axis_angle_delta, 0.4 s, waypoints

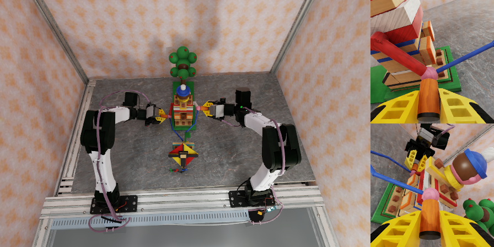R 379 -121 174, 30 92 -25, 70 -3 72, 19. L 406 87 76, 5 -94 -33, -96 4 -26, 20. Camera -175 4 956, 52 -3 -85, -5 -100 0

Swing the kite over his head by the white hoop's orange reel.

right position: 0.7 0.0 1.3; rotation: -0.16 -0.03 0.99 0.6; gripper: 1.3
left position: -1.1 0.5 1.8; rotation: -0.48 -0.51 0.71 0.7; gripper: 1.4
